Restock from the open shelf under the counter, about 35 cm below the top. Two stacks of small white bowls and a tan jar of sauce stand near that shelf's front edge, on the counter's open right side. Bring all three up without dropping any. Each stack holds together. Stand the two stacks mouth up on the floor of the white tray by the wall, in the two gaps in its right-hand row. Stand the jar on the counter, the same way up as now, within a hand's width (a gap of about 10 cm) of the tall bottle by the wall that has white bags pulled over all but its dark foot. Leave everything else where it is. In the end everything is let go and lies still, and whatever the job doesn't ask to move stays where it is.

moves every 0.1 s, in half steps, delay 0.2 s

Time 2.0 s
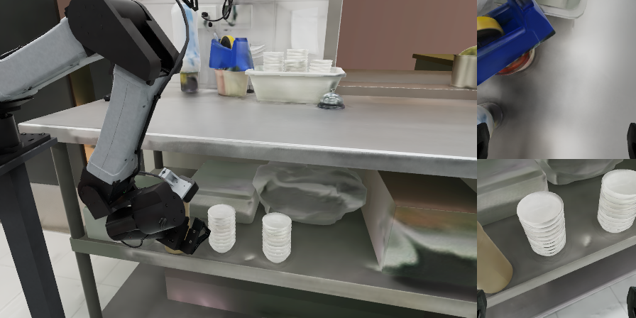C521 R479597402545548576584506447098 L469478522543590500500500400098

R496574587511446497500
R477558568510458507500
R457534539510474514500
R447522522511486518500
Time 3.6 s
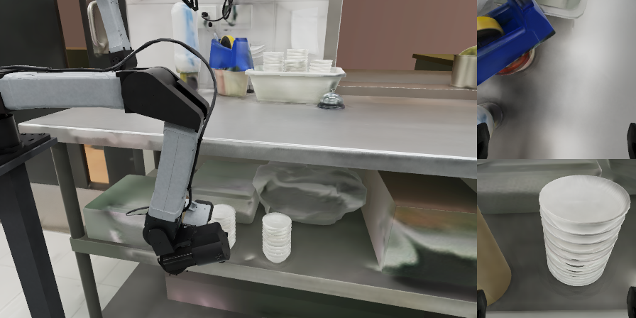C521 R483615419519538591598501479098 L469478522543590500500500400098

R530528524502508499500
R544540547504510499500
R549542565504510499500
R549528572502510499500
R552514568501512498500
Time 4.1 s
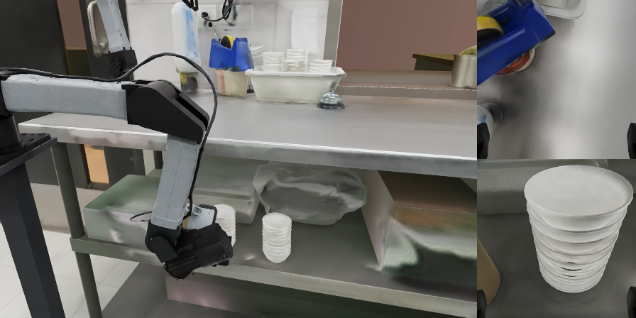C521 R486620424520536591598501478098 L469478522543590500500500400098

R547502550499514498500
R545500537497514497500
R535500521497514497500
R529502513496512499500
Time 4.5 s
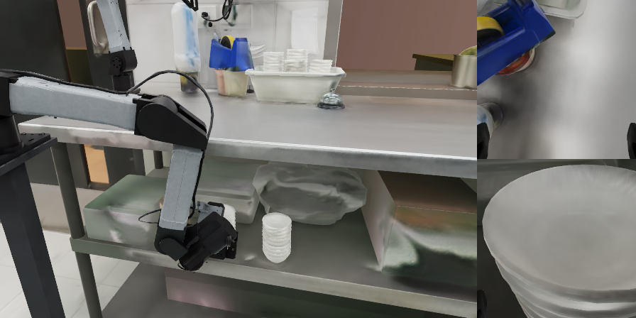C521 R489624435519534592598502479098 L469478522543590500500500400098

R525502508497510497500
R521502506497508497500
R520502504497508495460
R516502503497508497460
